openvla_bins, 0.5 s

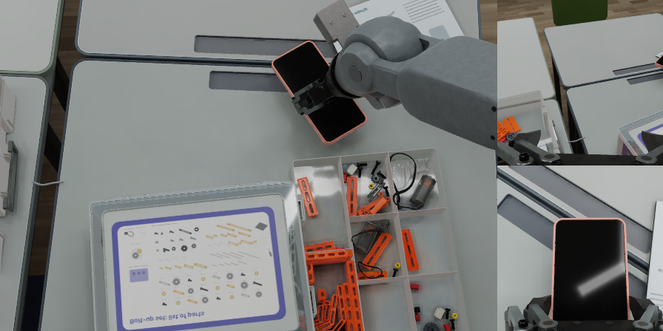R 112 -113 1269, -16 6 98, 85 -49 17, 79. L -366 132 906, 27 -55 79, 94 32 -10, 101. Camera 1223, 0 -32 -95

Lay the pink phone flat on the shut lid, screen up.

106 160 78 128 128 129 96 128 128 128 128 128 128 255
